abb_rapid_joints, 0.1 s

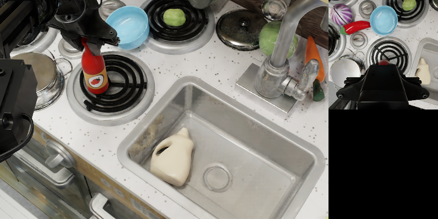R joints 35 4 23 -4 46 22, 281 191 187, 28 10 -96, 31 -95 -1, 16. Camera 7 -154 689, 42 33 -84, 62 -79 0
MoveAbsJ [35.0,4.3,22.5,-4.3,45.8,21.6], vmax, fine, tool0;
g_MoveTo 15.6;

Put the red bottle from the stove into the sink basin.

MoveAbsJ [33.8,2.3,21.0,-3.6,50.2,20.4], vmax, fine, tool0;
g_MoveTo 0.1;
